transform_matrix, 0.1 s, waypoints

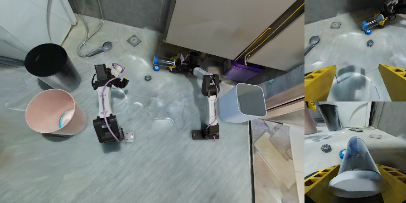R 581 -95 52, 24 95 -20, 97 -25 0, 74. L 369 293 197, 63 -44 -64, -58 -81 -1, 93. Camera -119 185 1045, 34 -10 -93, -4 -99 10
right matrix: 0.049 0.969 0.244 0.581 0.195 -0.249 0.949 -0.095 0.980 0.001 -0.201 0.052; gripper: 0.074
left matrix: 0.519 -0.581 0.627 0.369 -0.376 -0.814 -0.444 0.293 0.768 -0.006 -0.640 0.197; gripper: 0.093

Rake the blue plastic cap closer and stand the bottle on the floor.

right matrix: 0.044 0.967 0.252 0.581 0.193 -0.256 0.947 -0.097 0.980 0.007 -0.198 0.053; gripper: 0.050
left matrix: 0.521 -0.580 0.626 0.369 -0.374 -0.814 -0.444 0.293 0.767 -0.003 -0.641 0.197; gripper: 0.094
